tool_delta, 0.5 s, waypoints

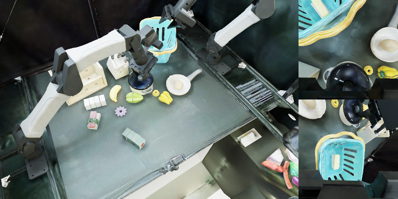R 71 593 847, -56 81 -15, -82 -57 -1, 48. L -42 700 609, 22 94 27, 77 0 -64, 43. Camera 781, 0 82 57, 100 0 0

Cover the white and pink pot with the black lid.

R500500500 L507499462499507500499
